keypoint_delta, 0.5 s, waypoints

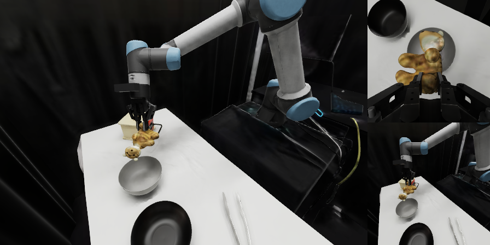R -173 327 484, 0 91 -41, -91 16 38, 22. Camera 549, -2 55 84, 100 3 0

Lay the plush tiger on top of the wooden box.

R463510700440481470480473457
